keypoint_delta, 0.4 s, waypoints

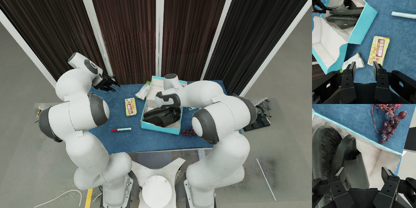R 110 1040 557, 9 96 -25, 24 -26 -94, 68. L -272 907 696, 53 84 2, -77 50 -39, 34. Camera 1164, 0 85 53, 100 0 0

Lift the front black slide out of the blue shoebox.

R511506451493501504499499497 L500499500497503499504498503
